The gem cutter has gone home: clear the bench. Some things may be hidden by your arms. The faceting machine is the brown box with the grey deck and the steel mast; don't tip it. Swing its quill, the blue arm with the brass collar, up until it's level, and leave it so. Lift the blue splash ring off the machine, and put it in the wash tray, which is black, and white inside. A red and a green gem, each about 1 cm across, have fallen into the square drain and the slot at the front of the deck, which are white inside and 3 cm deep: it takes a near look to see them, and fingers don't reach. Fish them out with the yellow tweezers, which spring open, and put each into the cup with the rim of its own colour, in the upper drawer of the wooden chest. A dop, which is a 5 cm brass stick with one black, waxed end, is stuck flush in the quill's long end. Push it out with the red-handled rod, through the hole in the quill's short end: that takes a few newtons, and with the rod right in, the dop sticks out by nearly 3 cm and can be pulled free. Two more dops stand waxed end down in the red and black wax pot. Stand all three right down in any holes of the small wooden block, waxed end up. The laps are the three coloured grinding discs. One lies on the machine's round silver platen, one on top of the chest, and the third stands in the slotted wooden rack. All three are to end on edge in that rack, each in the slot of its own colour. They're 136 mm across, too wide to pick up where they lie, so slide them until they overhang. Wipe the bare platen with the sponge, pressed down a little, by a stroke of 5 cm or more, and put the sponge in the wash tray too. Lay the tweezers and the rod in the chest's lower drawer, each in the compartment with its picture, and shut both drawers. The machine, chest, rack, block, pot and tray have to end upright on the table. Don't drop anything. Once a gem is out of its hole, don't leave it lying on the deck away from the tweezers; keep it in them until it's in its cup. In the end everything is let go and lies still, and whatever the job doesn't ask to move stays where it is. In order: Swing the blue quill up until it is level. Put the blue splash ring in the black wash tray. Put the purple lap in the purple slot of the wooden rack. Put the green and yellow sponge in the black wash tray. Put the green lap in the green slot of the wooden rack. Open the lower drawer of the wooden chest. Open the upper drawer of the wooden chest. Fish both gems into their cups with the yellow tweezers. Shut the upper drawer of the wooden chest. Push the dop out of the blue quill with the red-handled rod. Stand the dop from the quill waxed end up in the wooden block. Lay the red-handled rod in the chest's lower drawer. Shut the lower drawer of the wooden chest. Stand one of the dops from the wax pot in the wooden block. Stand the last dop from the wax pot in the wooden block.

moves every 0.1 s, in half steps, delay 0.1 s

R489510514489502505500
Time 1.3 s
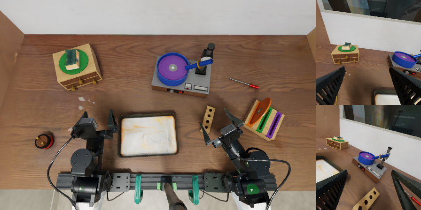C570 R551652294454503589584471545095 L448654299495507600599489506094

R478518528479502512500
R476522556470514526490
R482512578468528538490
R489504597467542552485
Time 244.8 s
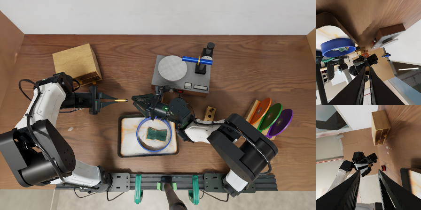C570 R478662312407506535500599484039 L462663313585550519499466594009

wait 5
R493502499
R484504499
R473502500499498503500
R463496502
R461488506500500504493
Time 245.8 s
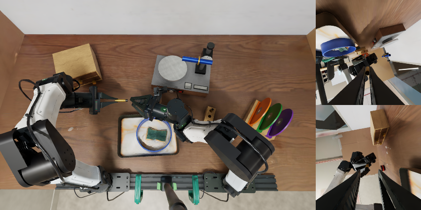C570 R475664311406507535501599483039 L462663313585550519499466594009

R461486506500502504493
R470492508499502503492
R481498507496504502495
R491500509
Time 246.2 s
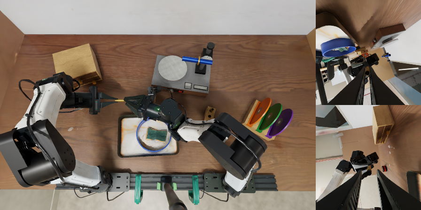C570 R470662311406504535499599485033 L462663313585550519499466594009

R493498508
R494498505
R494498505
R495498503
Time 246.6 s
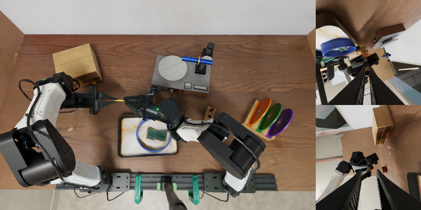C570 R470662312407504536499599485032 L462663313585550519499466594009

R495498503
R496498502
hold
hold
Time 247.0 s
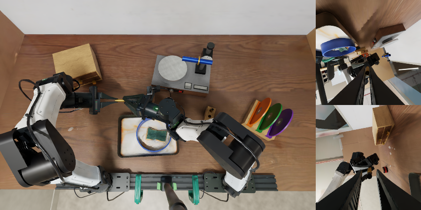C570 R469662312407504536498599484032 L462663313585550519499466594009

hold
hold
hold
R500500500500498500468
R500500500500498500468
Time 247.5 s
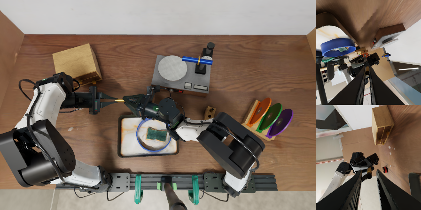C570 R469662312407505536498599483032 L462663313585550519499466594009

R500500500500498500489
R500500500500500500490
R500500500500500500490
R501500502500500500490
R500500500
R500500500
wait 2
L500500500500500500523
L500500500500500500523
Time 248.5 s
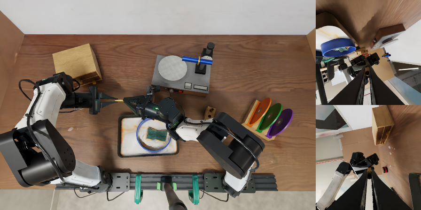C570 R469662312407505536498599483010 L462663313584550519499466594011

L500500500500500500517
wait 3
L492500502
L486500503500498500500
R510498502 L476500505
R518498505502502499490 L468500507
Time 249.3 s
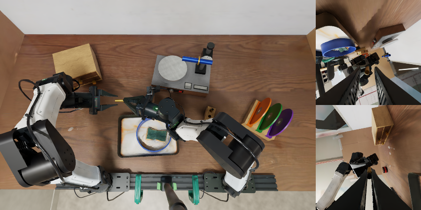C570 R469663312407505536499599483010 L462663313584550519499466594031

R530496501 L456496510504500503506
R544492499 L451494513504502505506
R571486485504500489490 L445484511507502505520
R589470472509500482490 L444476509507504505517
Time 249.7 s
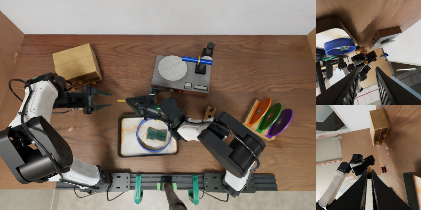C570 R472665313407508537501598481010 L456661313584550520497468595040

R612458461517496471490 L449476505507506505520
R626460453523494464490 L455482504507506505512
R641476455525492452490 L470490502506506504511
R641486460529490446490 L478496500504506503505
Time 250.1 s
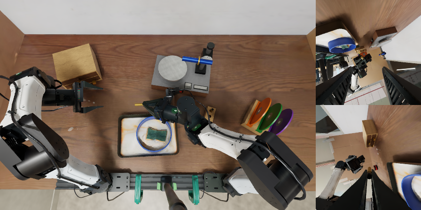C570 R491664308412528538521595478010 L449656313584550520497467594065

R642496468529486437490 L485502501503506501500
R643506474528482430490 L488506503
R640504485531478427490 L489506505
R636494500536474424490 L491506504
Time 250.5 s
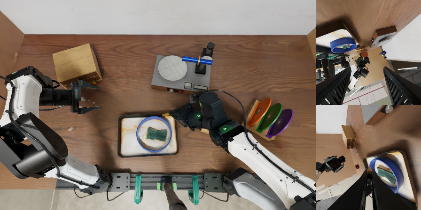C570 R518669300429562532557578474010 L448655313584550519499466594069

R638500508535472421490 L491506504
R643510514532474415490 L493506504
R638514528528474413490 L495502503
R635518538524476408490
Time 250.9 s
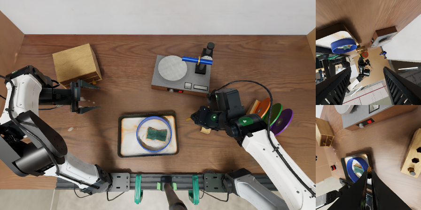C570 R540671298455584529585550486010 L447655313584550519500465594069

R620520546519480412490
R610526542513484418490
R583532528508488440490
R562538518506494457490
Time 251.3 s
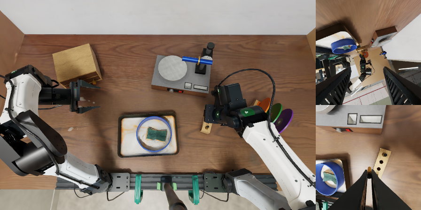C570 R555675304487594533599514498010 L447655313584551519500465594069

R541536511506496475490
R529544495501500484490
R522538489497500490490
R516530492499502494490
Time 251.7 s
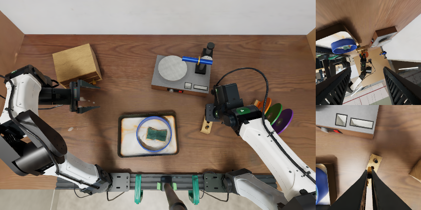C570 R560679307497593537600502501010 L447655313584551519500465594069

R514522493
R514518488497502495490
R514516488496502495490
R513516489497502495490
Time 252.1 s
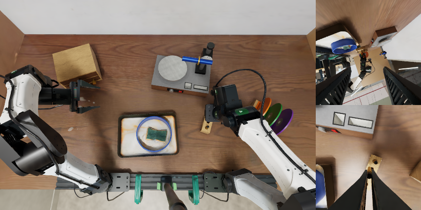C570 R560680307498593538600502502010 L447655313584551519500465594069

R513516489497500495490
R511512490
R507506496
R504502500
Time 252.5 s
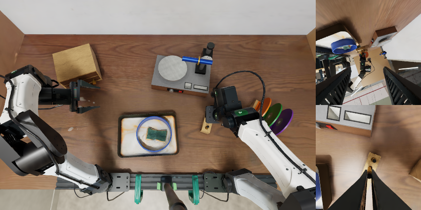C570 R561682306500593536600500501010 L447655313584551519500465594069

hold
hold
hold
hold
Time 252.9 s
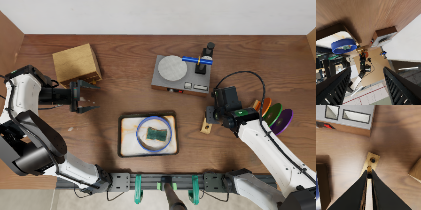C570 R562682306500593536600499501010 L447655313584551519500465594069

hold
R499502498498500501490
R499508498496500500490
R498514496494500501490
R500518496491500500490
R500516496493500499490
R498514496493500499490
R496510497
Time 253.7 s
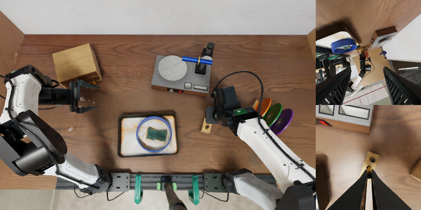C570 R562684306501594534600499501010 L447655313584551519500465594069

R496510497
R499508498
R498506496
R498504496
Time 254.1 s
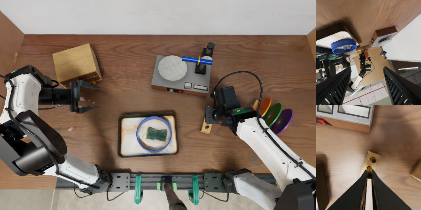C570 R562685306501594533600499501010 L447655313584551519500465594069

hold
hold
hold
hold
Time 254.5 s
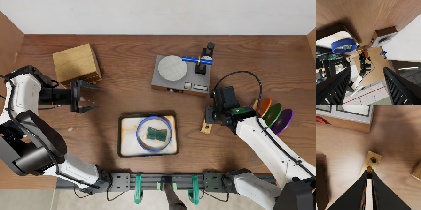C570 R562686305501595532600499501010 L447655313584551519500465594069

hold
R502506499
R503514496501502502490
R504524494504502503490
R503532492506500504490
R500526496506500504490
R500516500506500504490
